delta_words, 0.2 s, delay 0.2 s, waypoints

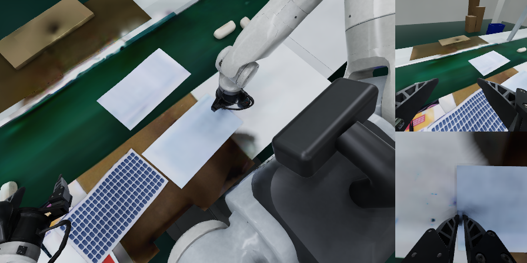R 102 736 365, -1 100 1, -68 0 -73, 9. L -353 508 43, -26 57 78, 95 0 31, 82. Camera 752, 1 94 33, 100 -1 0

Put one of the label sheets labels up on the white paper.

R right 2 up 6 tipaway 0 close 9
